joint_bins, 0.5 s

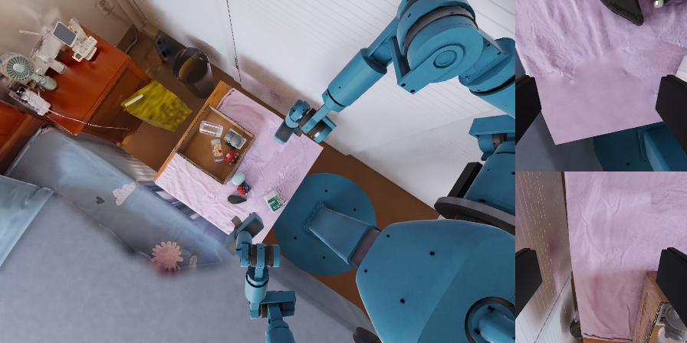R joints 13 103 -56 -86 -66 -38 81, 456 -216 159, 5 -7 -100, 0 100 -7, 72. L joints -104 -98 145 -116 -4 123 -46, 385 180 127, 11 -6 -99, -22 -97 3, 72. Camera 429 21 1052, 3 -4 -100, -83 -56 0

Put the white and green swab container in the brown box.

128 128 128 128 128 128 128 255 186 106 172 139 214 85 162 255
